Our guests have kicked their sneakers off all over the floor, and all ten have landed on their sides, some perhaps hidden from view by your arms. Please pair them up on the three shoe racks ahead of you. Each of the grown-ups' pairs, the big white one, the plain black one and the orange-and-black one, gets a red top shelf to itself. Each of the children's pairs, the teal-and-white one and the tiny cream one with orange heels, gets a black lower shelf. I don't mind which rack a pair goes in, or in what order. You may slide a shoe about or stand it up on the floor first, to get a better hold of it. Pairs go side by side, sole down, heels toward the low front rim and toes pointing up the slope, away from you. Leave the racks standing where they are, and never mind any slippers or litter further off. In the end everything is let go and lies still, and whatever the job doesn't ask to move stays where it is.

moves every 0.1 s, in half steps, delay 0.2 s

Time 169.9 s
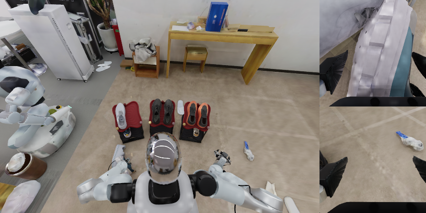C551 R648805370558547567575500434093e636708261 L400880369483590541581489558093e382749281

L502500500500500498460e504506492
L502500498500500500460e505506490
L504500496500500500460
L506500498500500498460
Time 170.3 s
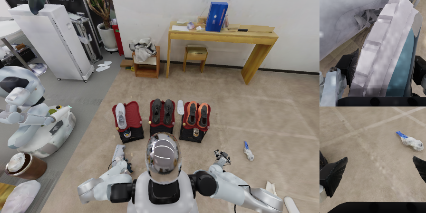C551 R648805370558547567575500434093e636708261 L399881370483590541581489558063e383749282

L504476498500500498460
L500450500
L500436504
L504436506
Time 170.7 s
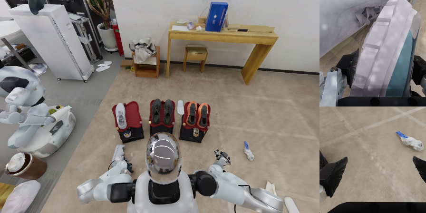C551 R648805370558547567575500434093e636708261 L400878369483590540581489558062e382748281

L506462502
L504484502
L502498500
hold
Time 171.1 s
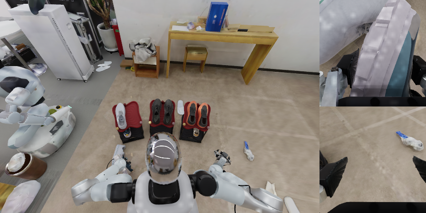C551 R648805370558547567575500434093e636708261 L400869369484590541581489558062e378743279

hold
hold
hold
hold
hold
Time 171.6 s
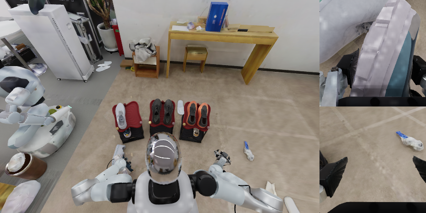C551 R648805370558547567575500434093e636708261 L400869369484590541581489558062e377742279

hold
L500478500
L500456500500502498490
L513418511504512494490
L525390517507520490490
L562400532511534481490
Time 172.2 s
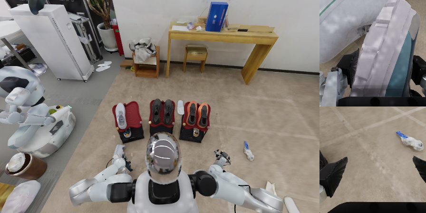C551 R648805370558547567575500434093e636708261 L400863369485590541582488556062e375738278

L594422543516544473490
L619458527512552467490
L625478517508556464490
L621494483500554462490e508518506
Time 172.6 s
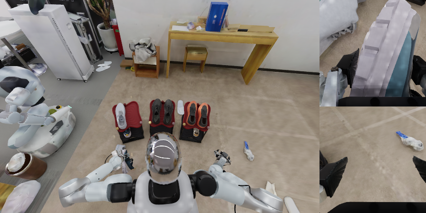C551 R648805370558547567575500434093e636708261 L415846375512587548590471531062e369727277

L612496462496554460490e511526511
L590500439488550457490
L570504428483548455490
L542536434480540459490
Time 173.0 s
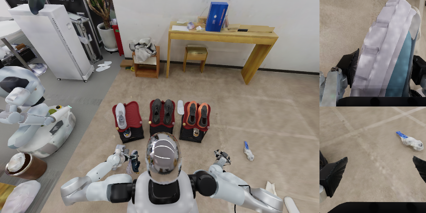C551 R648805370558547567575500434093e636708261 L442843369555577534582444495062e371730280

L523566445478534465490
L504602464481522477490e563578590
L493622490485512485490e584584601
L486612495490508493490
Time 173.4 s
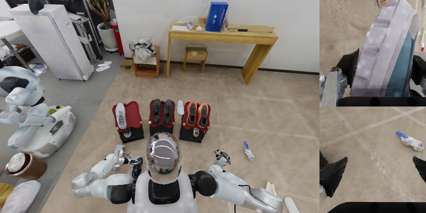C551 R648805370558547567575500434093e636708261 L453851355581559504558421482062e378741290

L484592501494502500490
L484564503
L490546503
L492528504
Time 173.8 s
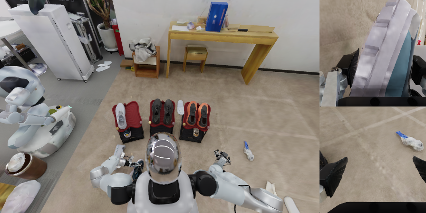C551 R648805370558547567575500434093e636708261 L453870354584554496552416484062e393755304

L494520504
L498506502500500500532e511502515
L502496500500502500532
L506488496500502500529
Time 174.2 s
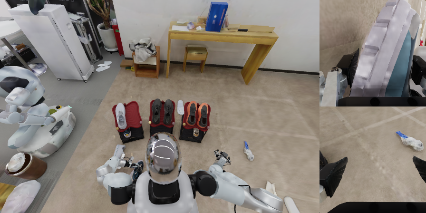C551 R648805370558547567575500434093e636708261 L452876354584554497553416485063e399759308

L510482499500500500512
L510486499
L508492498
hold
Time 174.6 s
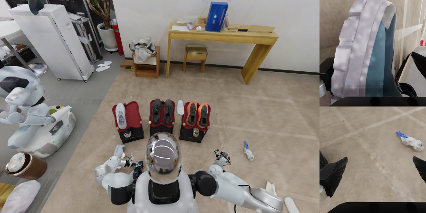C551 R648805370558547567575500434093e636708261 L453874354584555496553417485093e397757308

hold
hold
L490494499
L482492499500500498500
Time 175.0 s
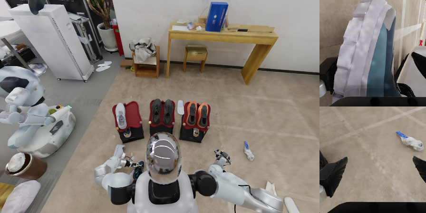C551 R648805370558547567575500434093e636708261 L453873354584554496553417484093e396756307

L464484500
L450480501
L440474505
L438470504
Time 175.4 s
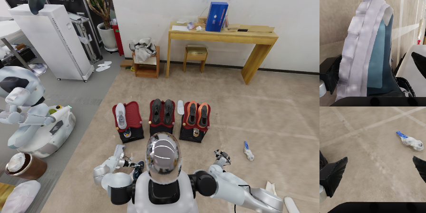C551 R648805370558547567575500434093e636708261 L449871353585553496552416485093e395755307

L442448503510500507500
L442428499517500515500
L453418473535498526500
L469424450548498533500
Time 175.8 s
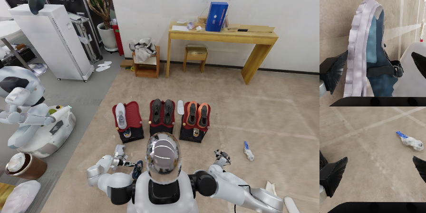C551 R648805370558547567575500434093e636708261 L435863354582557499556419482093e385746302

L477458405558498543500e423352381
L483488385565498550500
L492512359559498546500
L490522361556496543500
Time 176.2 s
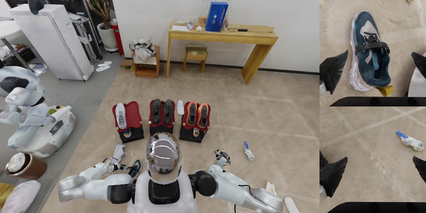C551 R648805370558547567575500434093e636708261 L422854347560575530578454458093e367721280

L488522395540496532500
L495518420525498521500
L494508466513498511500
L499506482
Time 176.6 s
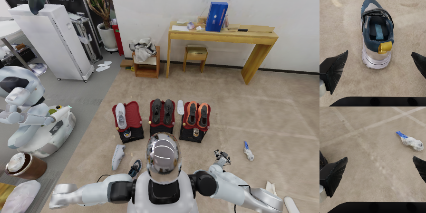C551 R648805370558547567575500434093e636708261 L418857327537572559587496450093e366715272

hold
hold
hold
hold
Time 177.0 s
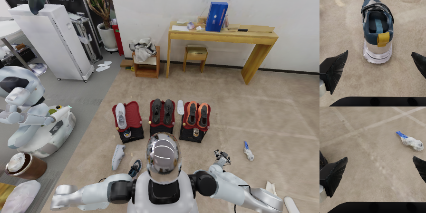C551 R648805370558547567575500434093e636708261 L418858323535571562587500451093e366718271

L508514508
L515526517500496502500
L522536529
L526542534502496500500
L518538533
L512532527
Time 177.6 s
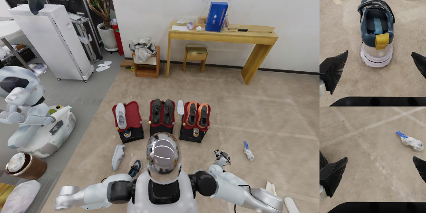C551 R648805370558547567575500434093e636708261 L421863327533571562588501453093e368723271

L506528528
L508528529e516530493
L508528529e517530491
L509528525
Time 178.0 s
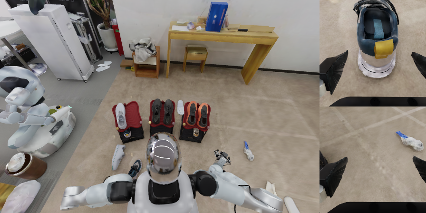C551 R648805370558547567575500434093e636708261 L424870332532571563588501453093e372731271

L509528523
L510526527
L507522524
L505516518
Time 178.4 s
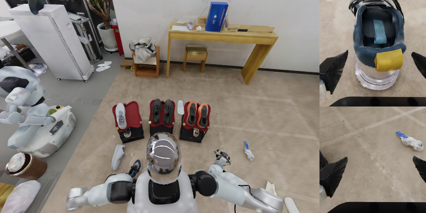C551 R648805370558547567575500434093e636708261 L427876337532571563588501453093e375737271

L500508508500498500460
L498502504500498500460
L498500502498500500460
L498500502500500500460
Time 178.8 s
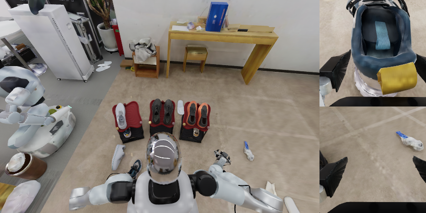C551 R648805370558547567575500434093e636708261 L428878340532570563589501454079e377740272

L498500502500500500460
L498500500500500500460
L500478500
L500456500
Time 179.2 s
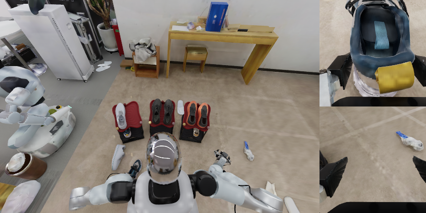C551 R648805370558547567575500434093e636708261 L428878340532571563589501454074e376740272

L502422502
L508402500
L510412503e471432488
L514432501e481450489
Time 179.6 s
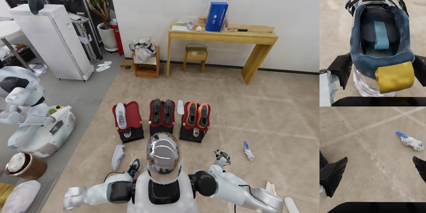C551 R648805370558547567575500434093e636708261 L426868340531571563589502454074e372732271

L510464499
L506486500
L504498500
L504498500
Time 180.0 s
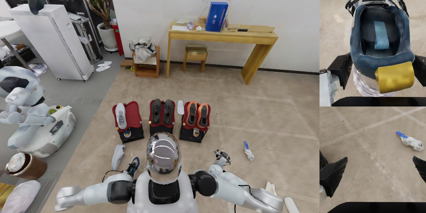C551 R648805370558547567575500434093e636708261 L427857340532571563589501454074e368723270

hold
L505494520504494500490
L506490540506488500490
L515482583514480497490
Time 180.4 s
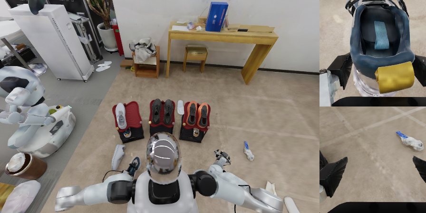C551 R648805370558547567575500434093e636708261 L427857340531571564589501454074e368724270

L517474615520472497490
L518468637522466497490
L518468641522466497490
L520466645524466497490
